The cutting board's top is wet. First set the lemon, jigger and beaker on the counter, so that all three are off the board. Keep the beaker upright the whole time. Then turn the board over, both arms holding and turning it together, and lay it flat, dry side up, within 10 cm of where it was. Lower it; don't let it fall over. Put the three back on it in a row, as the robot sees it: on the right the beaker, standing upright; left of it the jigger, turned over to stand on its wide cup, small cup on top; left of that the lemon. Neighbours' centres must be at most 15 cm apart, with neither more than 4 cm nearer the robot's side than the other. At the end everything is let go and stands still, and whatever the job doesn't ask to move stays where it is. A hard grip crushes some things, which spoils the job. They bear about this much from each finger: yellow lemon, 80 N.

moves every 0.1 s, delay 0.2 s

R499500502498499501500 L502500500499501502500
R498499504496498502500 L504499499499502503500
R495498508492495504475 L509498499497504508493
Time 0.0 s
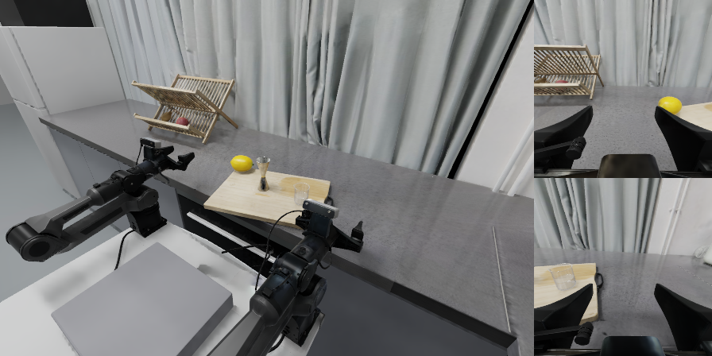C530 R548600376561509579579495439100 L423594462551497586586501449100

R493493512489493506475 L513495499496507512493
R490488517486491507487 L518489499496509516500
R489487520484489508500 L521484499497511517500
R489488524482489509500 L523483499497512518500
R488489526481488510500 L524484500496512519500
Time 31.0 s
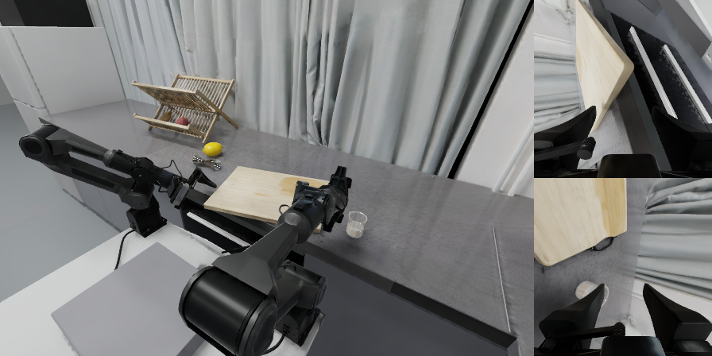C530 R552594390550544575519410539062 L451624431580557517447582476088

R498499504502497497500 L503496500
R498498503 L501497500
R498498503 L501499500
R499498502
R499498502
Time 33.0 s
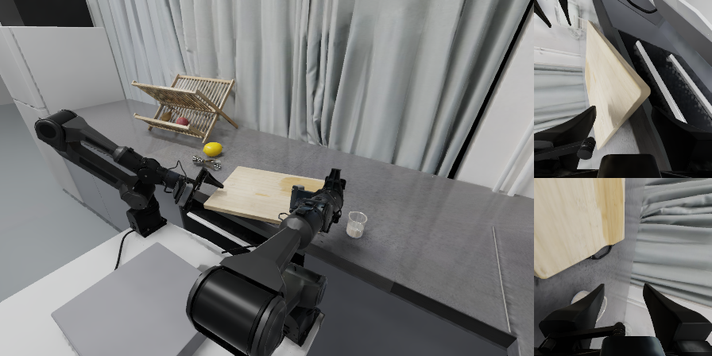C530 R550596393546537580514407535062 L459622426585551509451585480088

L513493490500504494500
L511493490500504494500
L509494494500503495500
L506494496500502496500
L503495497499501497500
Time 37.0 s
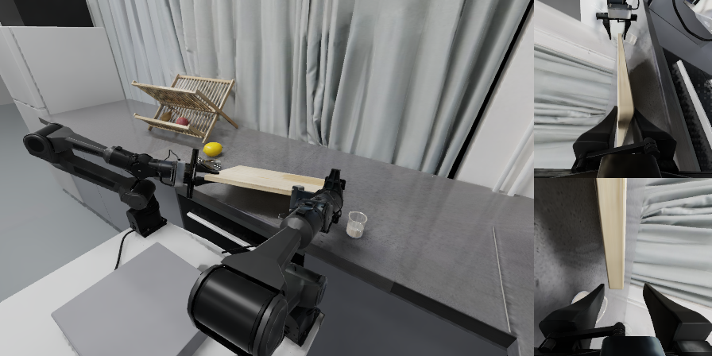C530 R549596393546538580513408536062 L462600426597522510483591463018

L500497499
L500498499
hold
L500498499
hold
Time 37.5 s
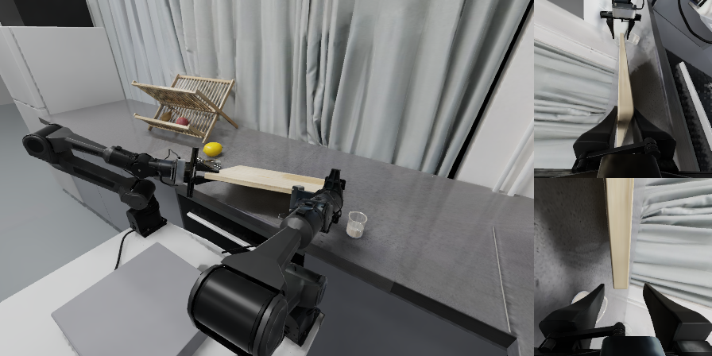C530 R549596393546538580513408536062 L462600427597521511484591461017

hold
R498501502500499500500
R497501503501498501500
R492502506502496501500
R489504508502495502500
R485504510502494503500
R485504510502494504500
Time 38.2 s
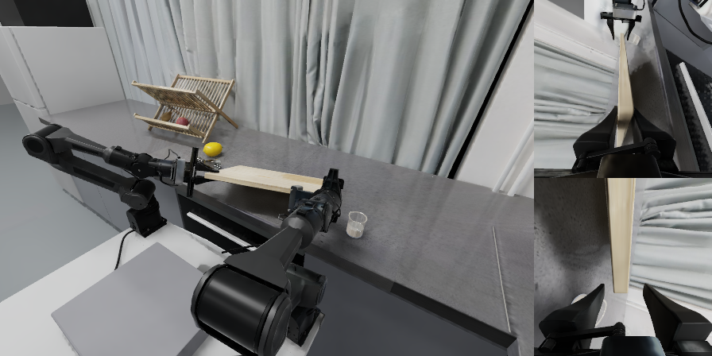C530 R548597395544537582512407536062 L462599427597521511484591461017

R486503508502495504500
R491502505502497503500
R492501504501498503500
R492501504501498503500
R492501504501497503500
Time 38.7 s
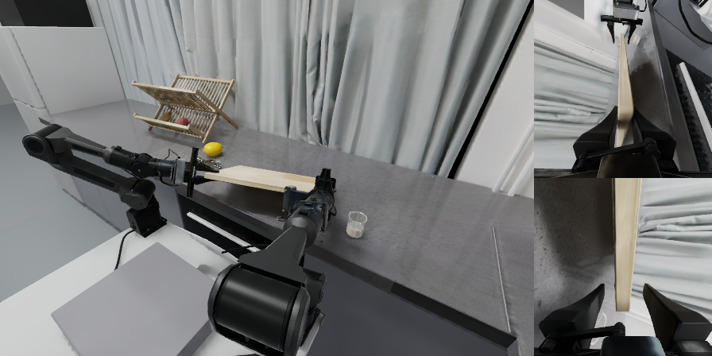C530 R543598398536537586511407535062 L462599427597521511485591461017

R492501504501498503500
R493500504502498503500
R493500503502498503500
R495500502501499502460
R498501501501500502460
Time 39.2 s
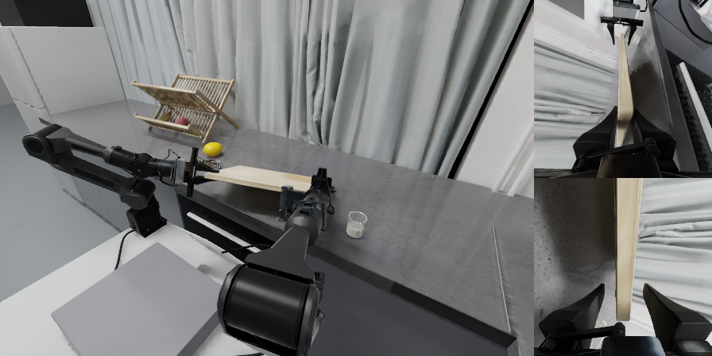C530 R540598400531537588511407535062 L462599427597521511485591461017

R499501500500501502460
R500501500500501502472
R500498500501501501482
R500498500501501501482
R500498500501501501482
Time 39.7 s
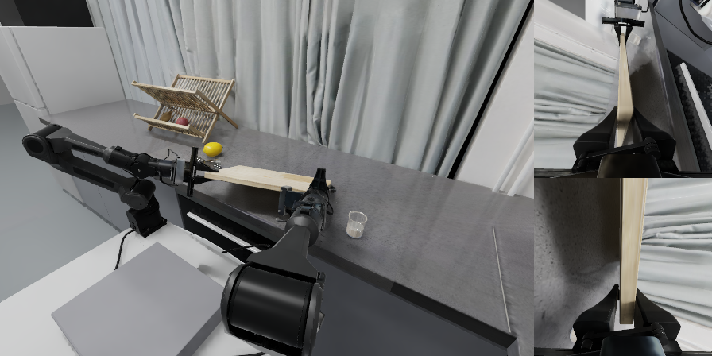C530 R539599400530537588512407536019 L462599427597520511485591461017

hold
hold
hold
hold
R489487489500499505490 L493488497501501502490
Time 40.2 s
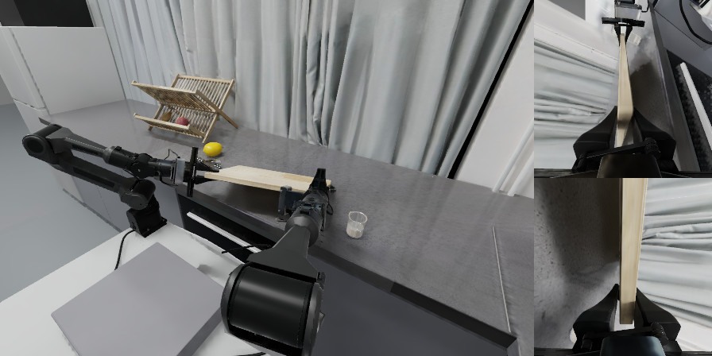C530 R539599400530537588512407536019 L462599427597520511485591461017

R478477477499497508490 L486476493502503504490
R468469464498494512490 L479464488501505507490
R463463458499493513490 L476459485500506508490
R459457456502489513490 L474454483500508508490
R458453456504487514490 L475450482501509508490
R460448457506485515490 L476446480501509506490
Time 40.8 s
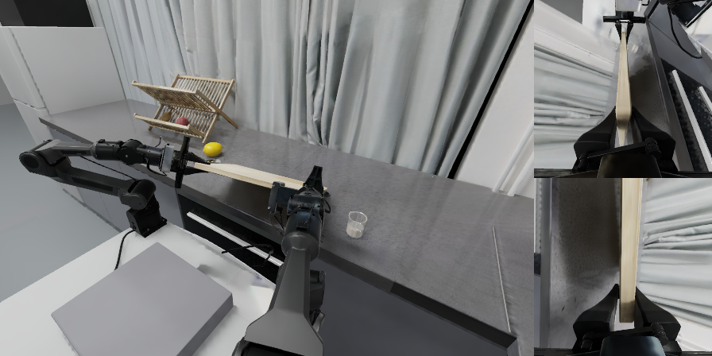C530 R529593388520547586524412542019 L455589422596527504477588458017

R462443458508483515490 L477442478501510503490
R468443461510482515490 L481444477500511501490
R474445465510482514490 L486446476500511500490
R480449469510483515490 L491448477498511500490
R485452472509483515490 L493449475497512499490
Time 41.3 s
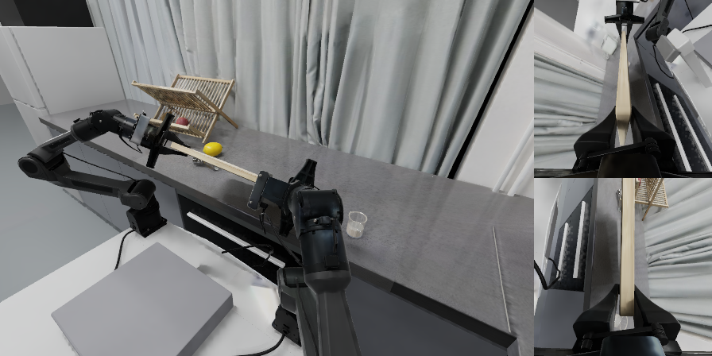C530 R513578371490548587538421547019 L444571413592537490463579452017

R489453474509483515490 L496450474495512498490
R492454475509483516490 L498449472494512497490
R496454477509483516490 L500448471492512496490
R498454478509484516490 L502448471491512496490
R501453480508484517490 L504447471490512495490
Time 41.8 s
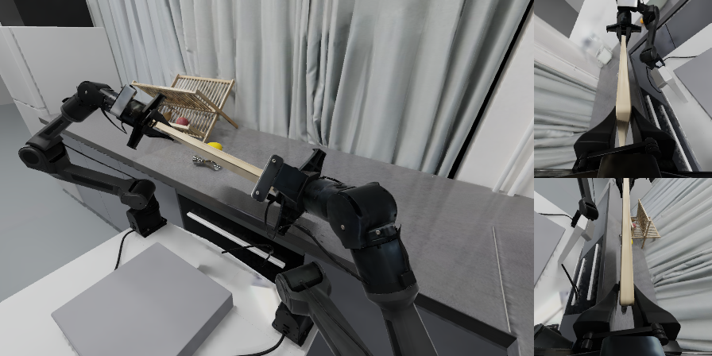C530 R507564358460537584547430554019 L441555405588541477453570446017

R502452480508485518490 L506447471489512495490
R505450480507485519490 L509446472487512495490
R507449480506486519490 L511444472485511494490
R509446480505487521490 L513442472483511494490
R510444481504488521490 L515441472481511494490
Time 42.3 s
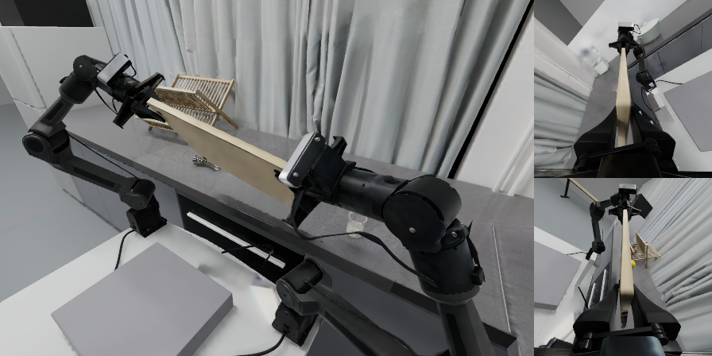C530 R508550349436521574554443562019 L443540397584538462446557438016

R512441481503489523490 L517439474479510494490
R512439482501490523490 L518438476478509494490
R511437484500492524490 L518438478476509494490
R510437486498493524490 L518438481475508494490
R508438490497495524490 L518440486474507495490
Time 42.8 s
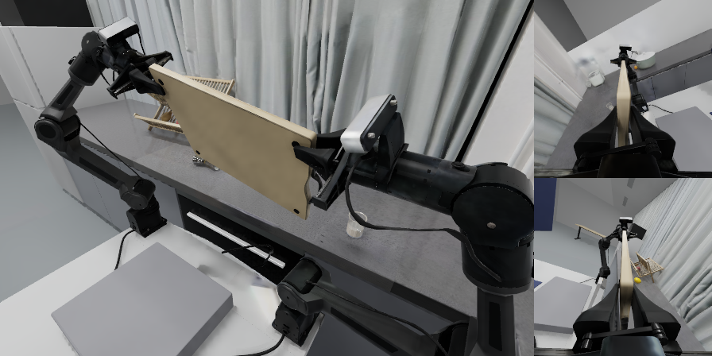C530 R515533340424501565560463571019 L450522389581528448441537429016

R507438493496497524490 L518440490473507496490
R504439498495499524490 L518443495472506497490
R502439500494500524490 L517443498472505497490
R500439503494502524490 L517447503472505498490
R500439506494504525490 L517449508472505498490
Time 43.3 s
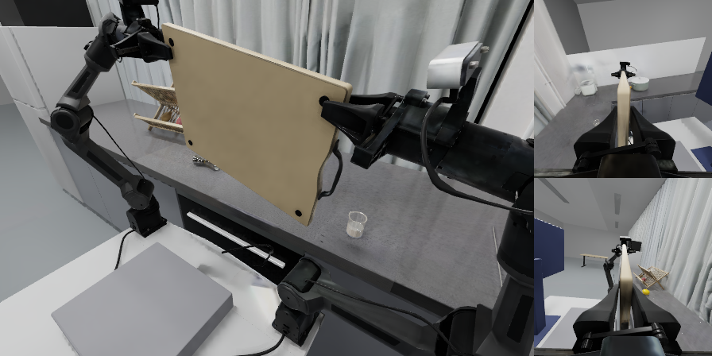C530 R521516333423484562564490576019 L459505385577512437436509423017

R498440510495506525490 L518451513472505499490
R498441513494507525490 L518454517473504500490
R496443516494509525490 L518458521473504501490
R496445519493510524490 L517461524473504501490
R495447523494512524490 L518465529473503502490
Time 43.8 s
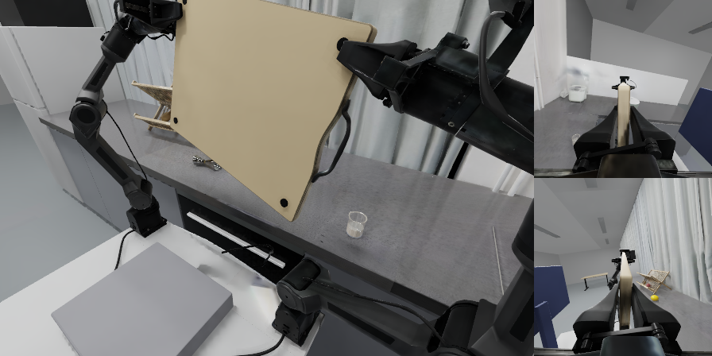C530 R524501332434471569566521572019 L466489389575494434435479427016

R494449527494513524490 L518467532473503503490
R493452531494514523490 L518470536473503503490
R493454534493515522490 L518473539474502504490
R492458539493516522490 L518478543475502505490
R493462542493516521490 L517482544476502506490
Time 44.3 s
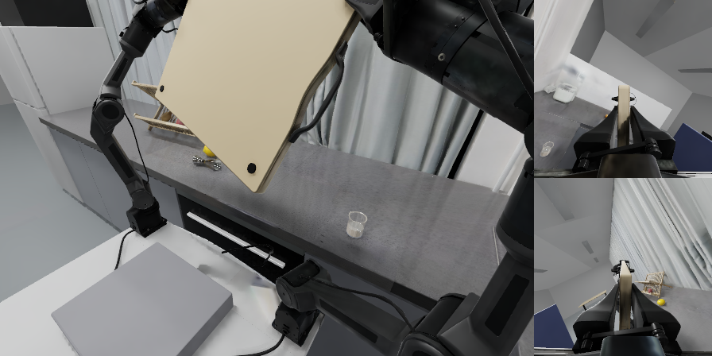C530 R524487335453465581564550558019 L473478399575479438437450441017

R493467545493517520490 L517488547477501506490
R494470547494517519490 L516492547478501506490
R496477540496513514490 L512496534484501504490
R498480541496513513490 L510499533486501505490
R499482543496513513490 L509502533487502506490
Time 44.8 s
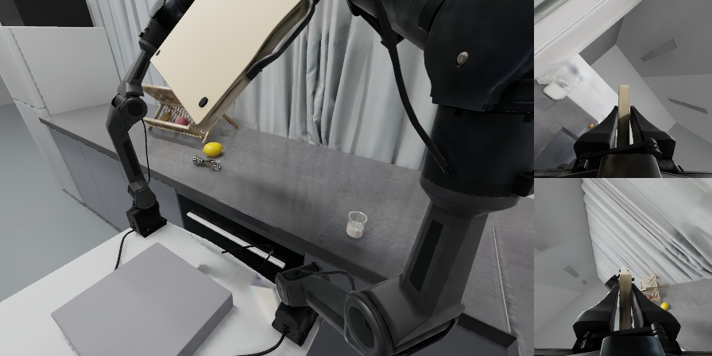C530 R521478345479468592557573538019 L481472417579468447444427461017

R499483541497513512490 L507503529489502505490
R501486544497512511490 L506506531489502505490
R503487546497512510490 L506509531490502505490
R504488547497512511490 L504509532490502506490
R506490548497512510490 L503511531491502506490
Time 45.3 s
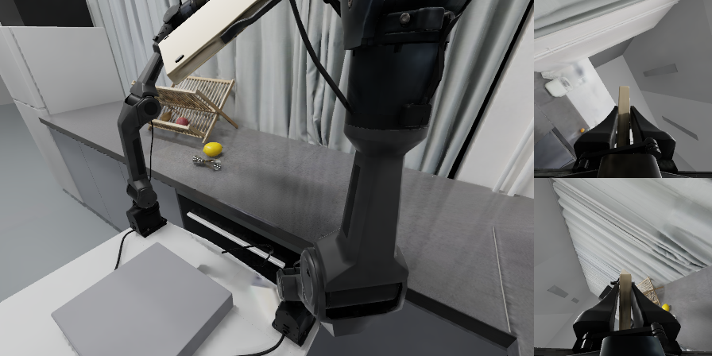C530 R519476357496476597548584523019 L487474434584466457453415476017

R508492548497511509490 L502513528492502505490
R510493547498510508490 L500514525494502505490
R509493533500508505490 L496507510497503502490
R510496535500505504490 L497508512498502502490
R510497539499503503490 L498509516498501502490
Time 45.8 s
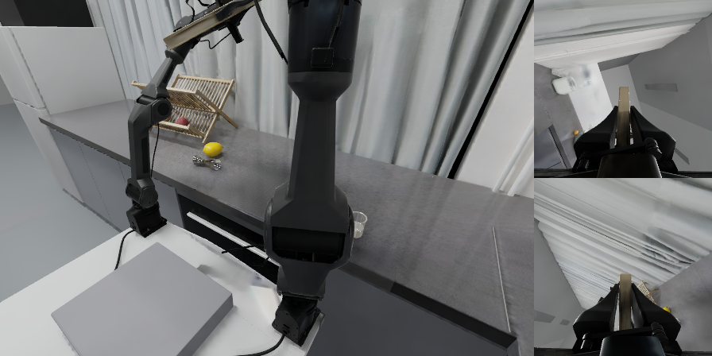C530 R520476374512486598539592509019 L492481452588468465463408491017

R511499546498503503490 L499511522497501502490
R510497537 L497506513
R511500537499499502490 L498506512499500500490
R513501536499498501490 L497505511499499500490
R514502538499498501490 L498505512499498500490
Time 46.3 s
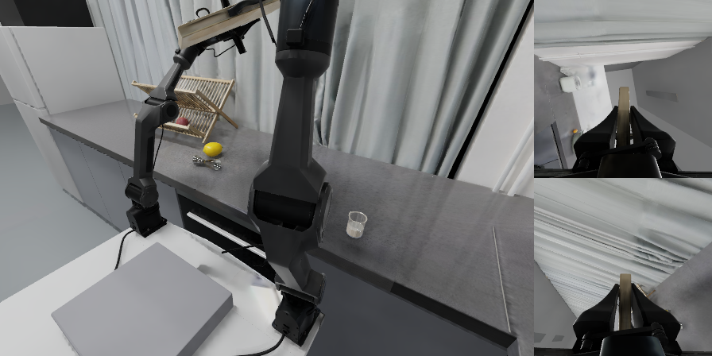C530 R524479388518494598532595500019 L495489466590471468469405499017

R510500530 L497501505
R511503529499497501490 L499503504500499499490
R509500520501496500490 L497497495
R510503523500493500490 L497498496503500498490
R512507528499492501490 L498500497503500499490
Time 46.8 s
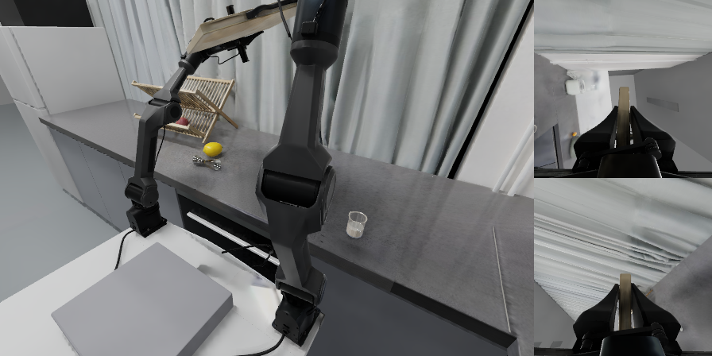C530 R530482401518500598528596495019 L498496477593474474474404505017

R506504519500494500490 L495496491503501498490
R508508518500493501490 L496500490503502499490
R510511518500492502490 L496502489503502499490
R510511519500491502490 L496502489504502499490
R504506513501492501490 L493497484504503498490
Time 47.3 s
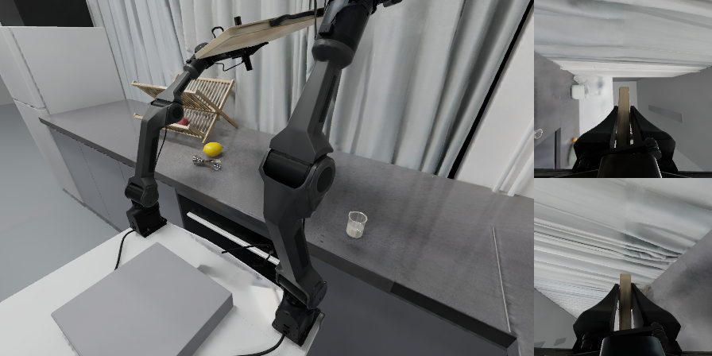C530 R540489412513506599523597492019 L502504485596478481479403508017

R499505509502493501490 L490494480505504498490
R495503504502493500490 L489491477505505498490
R493501502503493500490 L487489475506505497490
R491499500503494499490 L486486473506505497490
R489496498503494499490 L485484471506506496490
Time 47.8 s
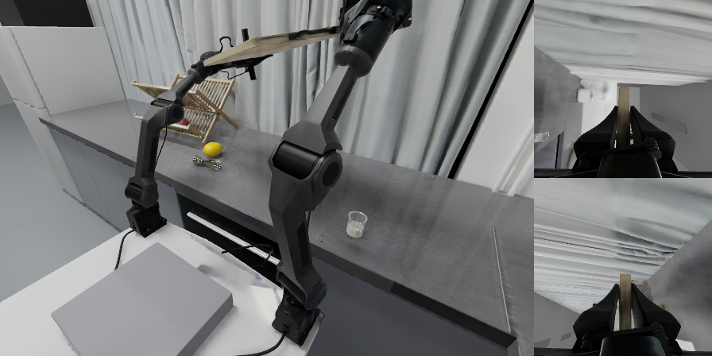C530 R548497420506511599517598488019 L506513491598483486484402512017

R487494497504495499490 L484481470507506496490
R486492495504495498490 L484479470507506495490
R485491495504495498490 L484478469507507495490
R485491495504495498490 L484478469507507495490
R485491495504495498490 L484478469507507495490
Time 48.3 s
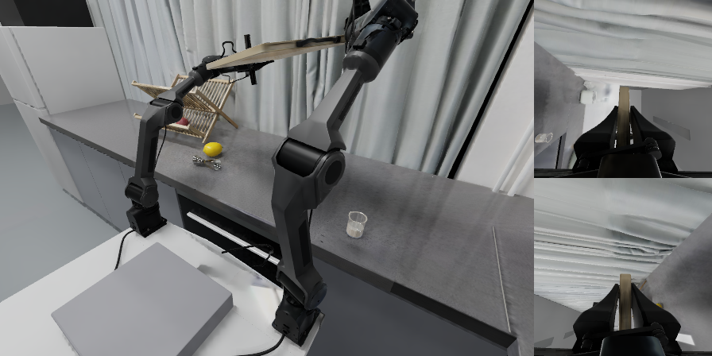C530 R551502423503513599514598487019 L507518493598486488487402513017

R484489493504495498490 L483476467507507495490
R482487491505495497490 L483474466508507494490
R480485490505496497490 L482472465508508494490
R480484489505496497490 L482471465508508494490
R479483489505496497490 L482470465508508494490
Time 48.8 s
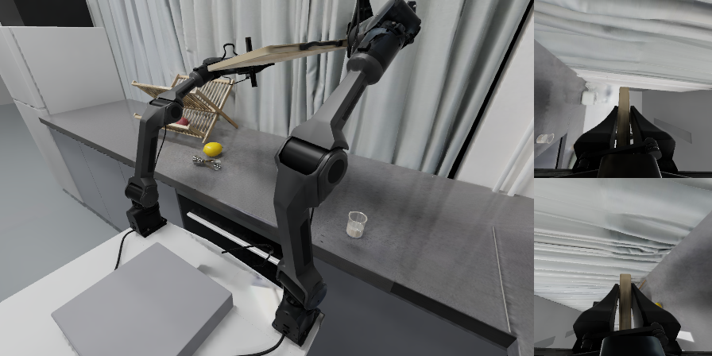C530 R553504425501514599513598486019 L507520494599487490488402514017

R479483489505496497490 L482470465508508494490
R481485489505496497490 L483473467507508494490
R484489492503497498490 L487478469506508495490
R490495496 L492487474504508497490
R497501501 L498496480502508499490
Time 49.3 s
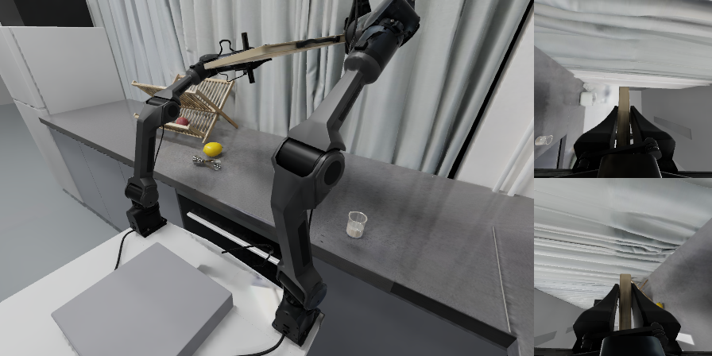C530 R549500422500510600517598490019 L504515491598484490485402510017

R502505503 L501501484501507500490
R503506504 L502500486501507500490
R503505504 L503500487501506500490
R502504504 L502498488501505499490
R502503503 L502497488501504499490
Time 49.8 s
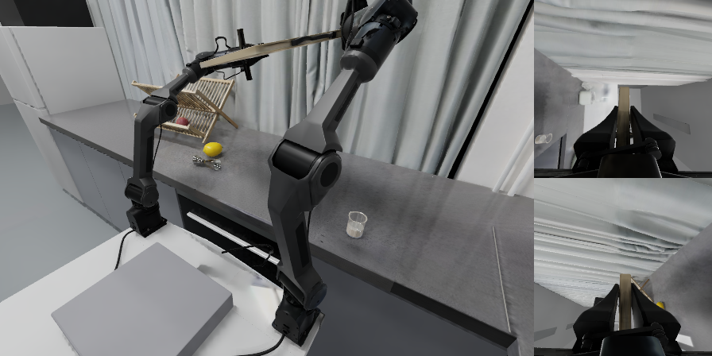C530 R547498421499509600518598492019 L502513490598483488484402508017

R501502502 L501495488501504499490
R501501502 L501495489501503498490
R501501502 L501495489501503498490
L501494489501503498490
L501494490501503498490
L501494490501503498490
L500494490501503498490
L500494490501503498490
L500494490501503498490
L500494490501503498490
L500494490501503498490
L500494490501503498490
L500494490501503498490
R502504503 L501498492501502499490
R504508505500499502490 L501501493500502500490
R509518509498497504490 L502511497499501502490
R513526513497495506490 L502518499498500503490
R514533515497494507490 L501525500498500505490
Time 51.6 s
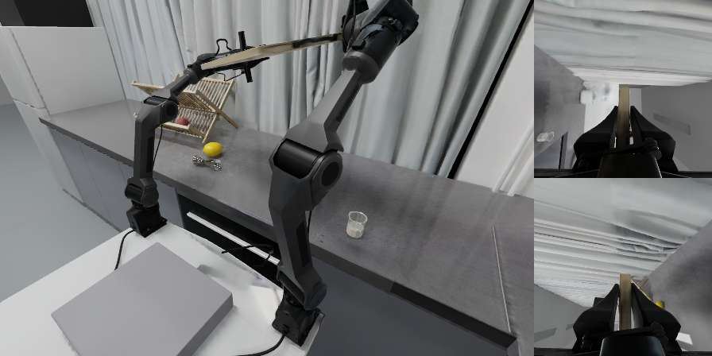C530 R548500422499510599517598490019 L503516491598484488485402510017

R514539516497494508490 L500529502497499506490
R510531512497495507490 L500522500498499505490
R508531511497495506490 L498523500498499505490
R506534510497494507490 L496525500498498505490
R503529507498495506490 L496520498499498505490
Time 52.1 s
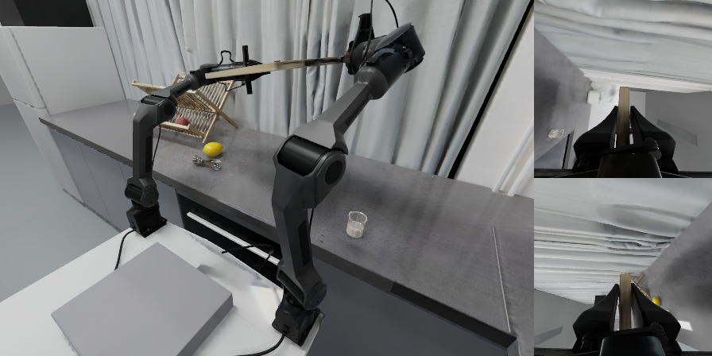C530 R554514428492515599509599486019 L504528493599492490493401514017

R502532507498495507490 L495523499498498505490
R501536508498495507490 L494526499498498506490
R500530506498495507490 L494522498498499505490
R499532506498495507490 L494524498498499506490
R497532505498495507490 L493524497498499506490
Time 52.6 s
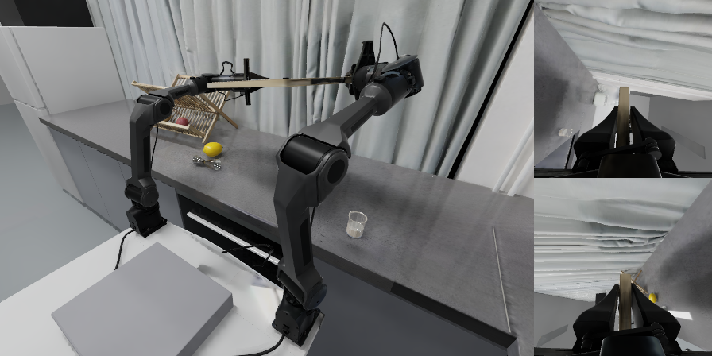C530 R558528432487517598503598483019 L503540494600499493500402517017

R496531504498495507490 L492523496498499506490
R494521502498496506490 L493515496498500505490
R493516501499496505490 L493511495499500504490
R492514500499496505490 L492510494499501504490
R492514499499496505490 L492510494499501504490
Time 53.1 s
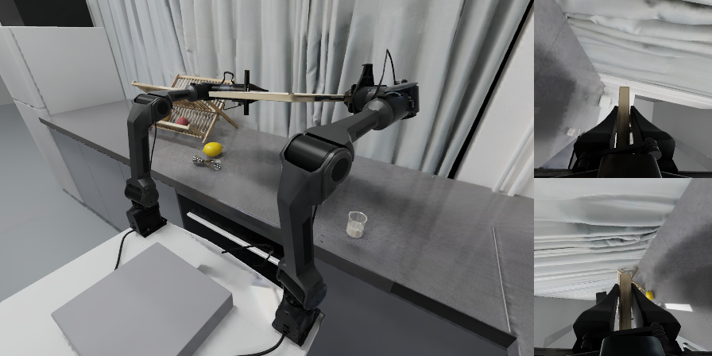C530 R559539434483519597497598480019 L502550495600505496505402520017

R492514499499496505490 L493510495499501504490
R492512499499496505490 L493508494499501504490
R491509498500496504490 L493506494499501503490
R491509498500496504490 L493506494499502503490
R491508498499497504490 L493506494499502503490
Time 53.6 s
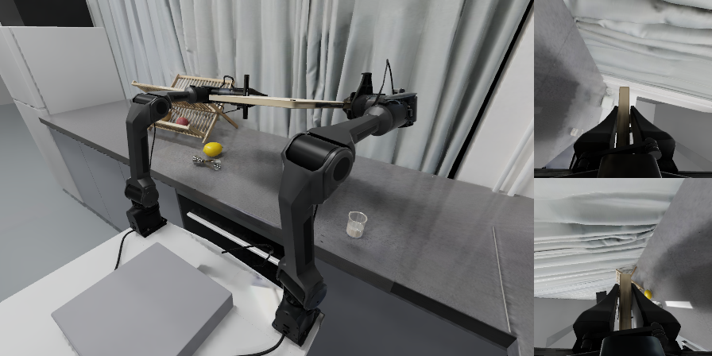C530 R560545435481520596495598479019 L501555495600507498507403521017

R491509498499497504490 L493506494498502503490
R491507497499497504490 L494505494499502503490
R491504497500497504490 L494502493499502503490
R491501496500496504490 L495500493499502503490
R491501496500496503490 L495499493499502502490
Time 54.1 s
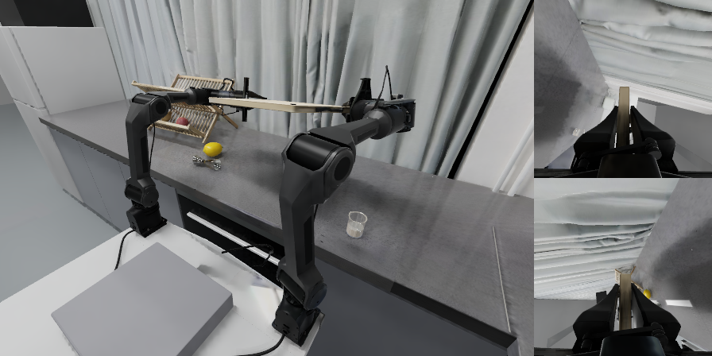C530 R560548436480521596493597478019 L501557495600509498509403522017

R490500496500497503490 L495500493499502502490
R490500496500497503490 L495500493499503502490
R491500496500497503490 L495500494499503502490
R491498496500497502490 L497501494499503502490
R493497496 L498501495
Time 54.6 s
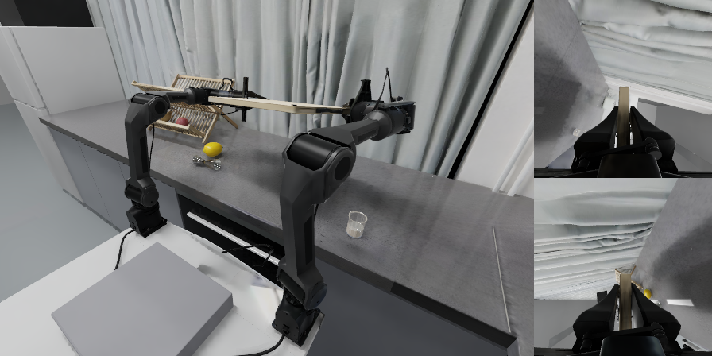C530 R560549436480520596492597477019 L500557494600509498509403522017

R495496497 L499501496
R496496498 L500502497
R496497499 L501502497
R496498499 L501503498
R497498499 L501503498
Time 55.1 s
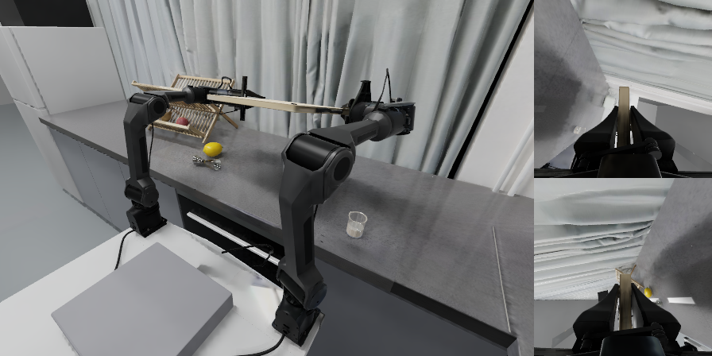C530 R559549435479520596490597477019 L499556494599510498510403522017

R497498499 L501503498
R497499500 L501503498
R497499500 L501503498
R497499500 L500503498
R498499500 L500503498
R498499500 L500502498
R498499500 L500502498
R498499500 L500502498
R498499500 L500502498
R498499500 L500502498
R498499500 L500502498
L500502498
L501501498
L501501498
L500501498
R497503501 L501504497499500501490
R497507503500499501490 L501507496
R497517504499498502490 L499516497498499503490
R498525505498498503490 L498523498498499504490
R498533506498497504490 L495529499497498505490
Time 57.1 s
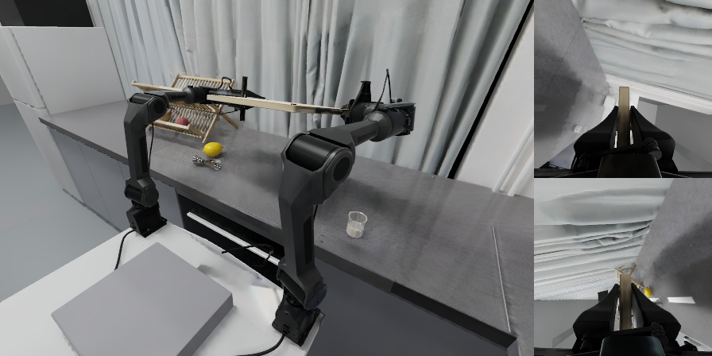C530 R559550435479521596489597476019 L499557493599510497511403523017

R497538507498497505490 L493533499497497506490
R497542506498497506490 L492536499497497507490
R496543506498497506490 L491536499497497507490
R495543505498497506490 L491536499498497507490
R495543505497497505490 L490537498497496507490
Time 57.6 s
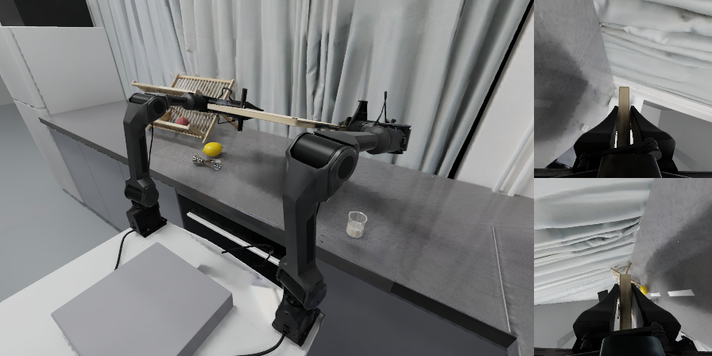C530 R558564436475523594483594472019 L497570493599517498517405527017

R494543504497497505490 L490537498497496508490
R494543503497498505490 L491538498497496508490
R494540503497498505490 L492536498498496507490
R494536502497498504490 L493534499498496507490
R495531502498498504490 L495530499498496506490
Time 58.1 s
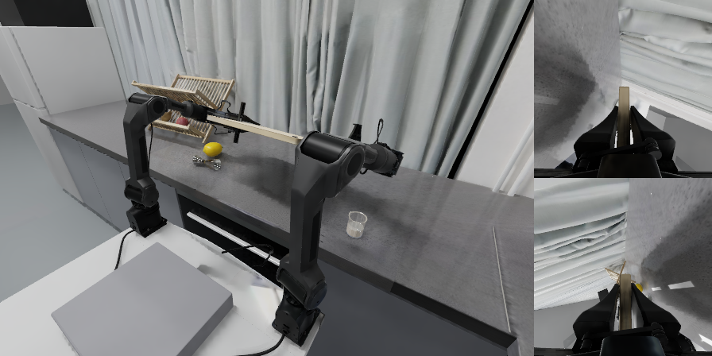C530 R556581437471525592476592468019 L493584492597525500524408532017

R496522501498499503490 L497522500499497505490
R495519500498499503490 L498520500499497505490
R495518499498499503490 L498520500498498505490
R495519499498499503490 L498521500498497505490
R495518499497499503490 L497521500498497505490
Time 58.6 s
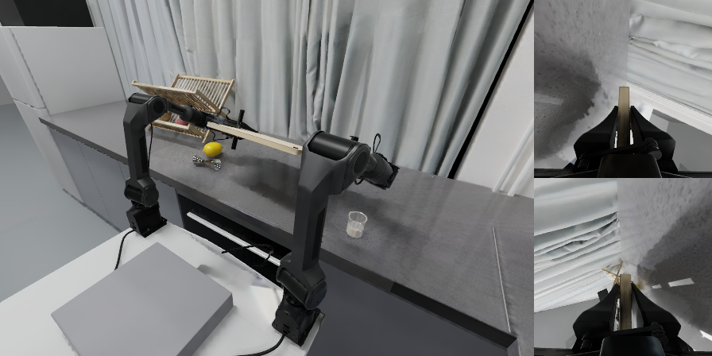C530 R555589438469525592474591467019 L491590491596528501527409533017

R494517499497498503490 L497521500498497505490
R494513499497498503490 L498518500498498505490
R494514499498498503490 L498518500498498505490
R494515498498498503490 L498519500498498505490
R493514498498498503490 L498519500498497505490
